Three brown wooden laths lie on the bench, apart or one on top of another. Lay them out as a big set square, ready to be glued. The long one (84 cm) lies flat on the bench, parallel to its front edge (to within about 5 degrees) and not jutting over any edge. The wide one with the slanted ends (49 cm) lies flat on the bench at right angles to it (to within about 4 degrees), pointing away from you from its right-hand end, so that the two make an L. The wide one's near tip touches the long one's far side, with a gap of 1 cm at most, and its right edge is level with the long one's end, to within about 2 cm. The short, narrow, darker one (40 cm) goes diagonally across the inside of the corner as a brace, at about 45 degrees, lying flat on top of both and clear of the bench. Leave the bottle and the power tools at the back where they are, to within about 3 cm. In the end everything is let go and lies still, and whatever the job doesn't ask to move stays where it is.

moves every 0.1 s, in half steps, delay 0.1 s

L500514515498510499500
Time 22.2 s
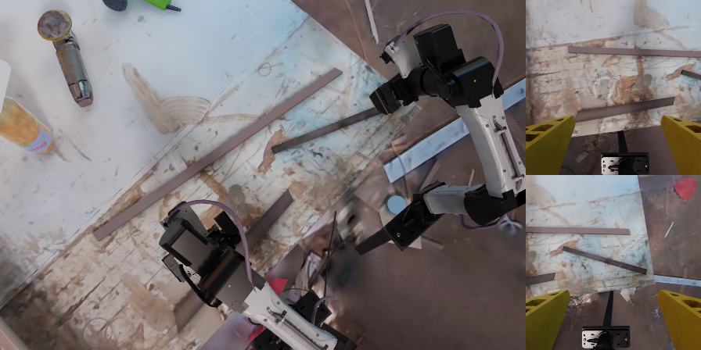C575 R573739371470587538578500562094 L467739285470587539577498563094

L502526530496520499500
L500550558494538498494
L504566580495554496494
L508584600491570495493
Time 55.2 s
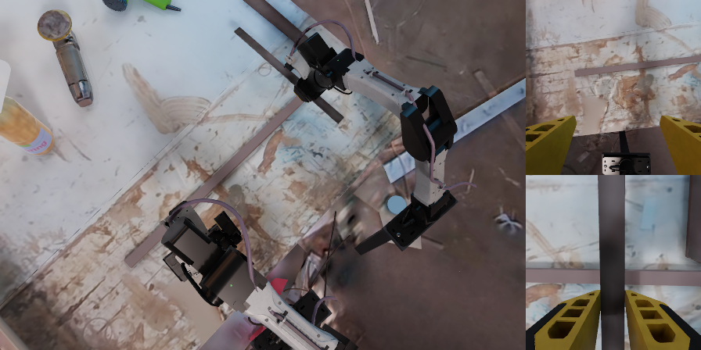C575 R528797397474594523572503569023 L467739285469587538577500564091

R445530544500586494490
R443530544502586494490
R443528544506586495490
R450542542507578496490
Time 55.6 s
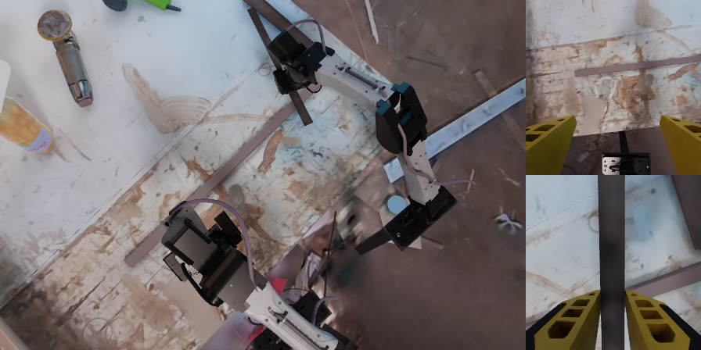C575 R517798402486595528593503536023 L467739285469587538577500564091

R458556538507570496490
R481570528506548493490
R496578522506530493490
R506568514507516492490
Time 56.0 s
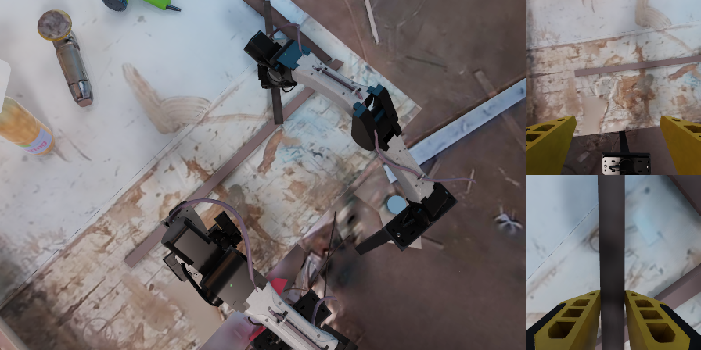C575 R509802406493595531600505507023 L467739285469587538577500564091

R510564509505510489490
R518564501501506484490
R519560499501504484490
R517556499501502484490
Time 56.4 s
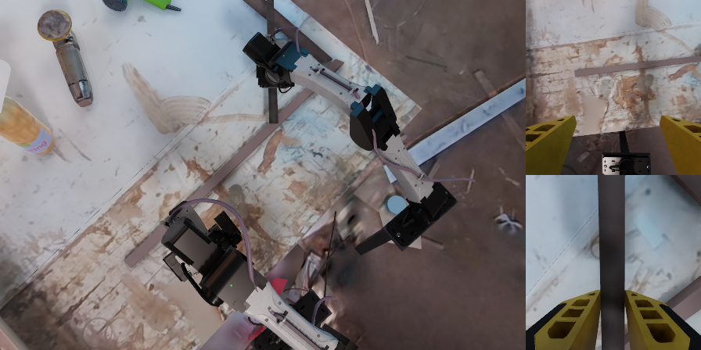C575 R508804407493594534600507502023 L467739285469587538577500564091

R517554499501502484490
R517554499501502484490
R517554499501502484490
R516548496500500487490
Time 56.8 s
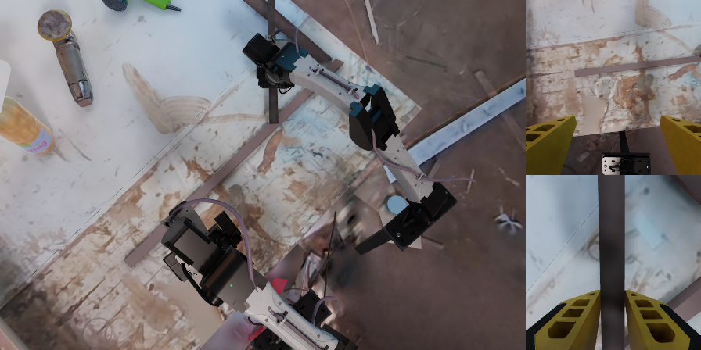C575 R508806407495594534600505502023 L467739285469587538577500564091

R511530497500500492490
R504508499
hold
hold
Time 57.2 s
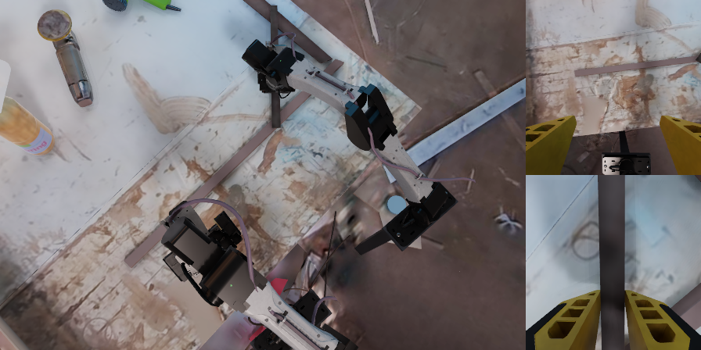C575 R510811407499594533600501501023 L467739285469587538577500564091

hold
hold
hold
R501500502500500500539
R499500502500500500539
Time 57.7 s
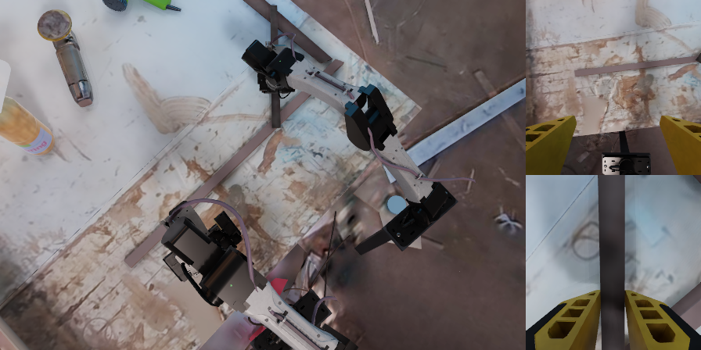C575 R510811407499594534600500501028 L467739285469587538577500564091

R500498500500500500529
hold
hold
hold
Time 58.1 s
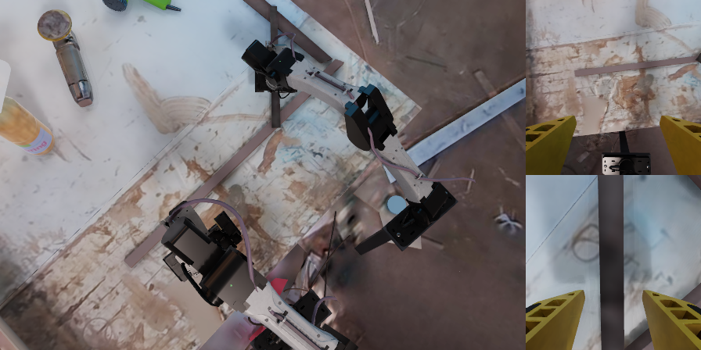C575 R510811407500594535600500501061 L467739285469587538577500564091

hold
R499480498501500504500
R498460499504500507500
R498428499504500507500
R495392503505500510500
R505350491509500513508
R511324482512500516508
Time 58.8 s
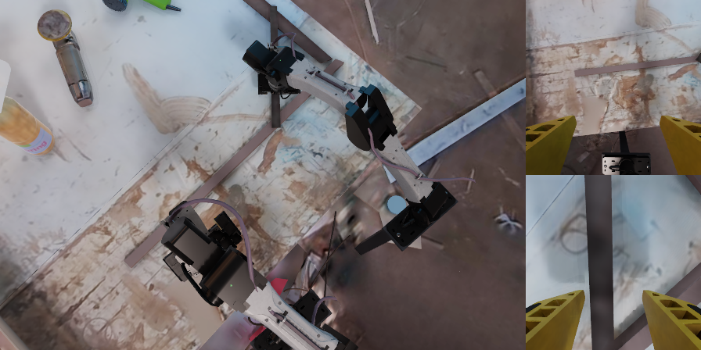C575 R513809405504595532600496501063 L467739285469587538577500564091

R540322455509500513516
R558332436507500510512
R567362428505500506515
R564386429503502503510
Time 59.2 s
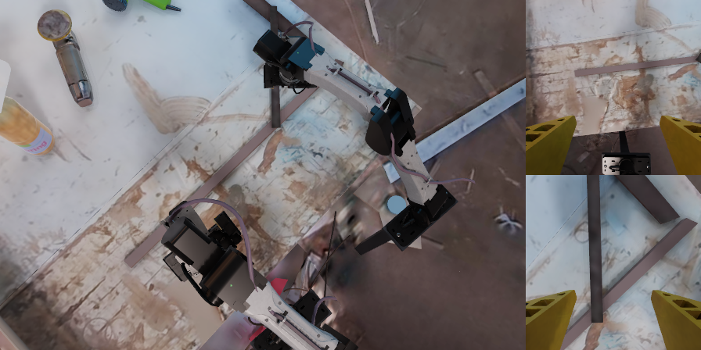C575 R520786398501594533600498502083 L467739285469587538577500564091

R551416446503502503509
R541434460503502503500
R523454478
R514466487
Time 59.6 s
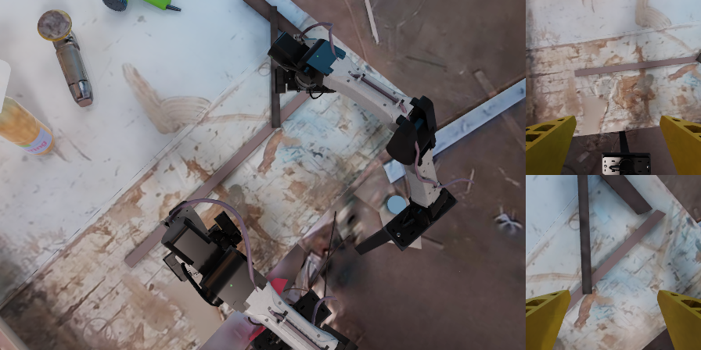C575 R528775389502595533600497502093 L467739285469587538577500564091

R509472492
R507472492
R506470493
R506470493505502504500
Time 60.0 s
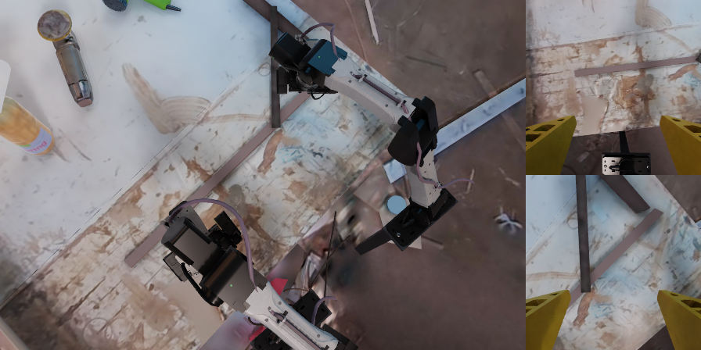C575 R529775389502595532600497502093 L467739285469587538577500564091

R506472495
R502482499
R500492500
hold
